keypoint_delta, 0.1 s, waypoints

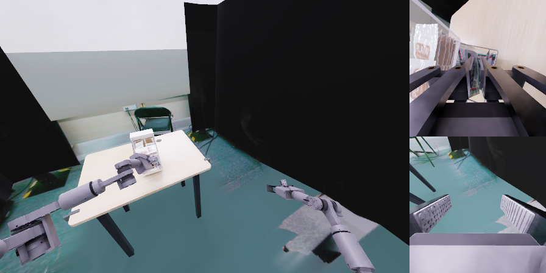R 428 737 563, 0 66 75, 100 -1 1, 81. L -322 585 626, -1 66 75, 53 64 -56, 8. Base. Camera 705, -1 54 84, 100 1 0

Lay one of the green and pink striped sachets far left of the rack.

R500500500499500500499500500 L498502505504503497500497502 B500500500
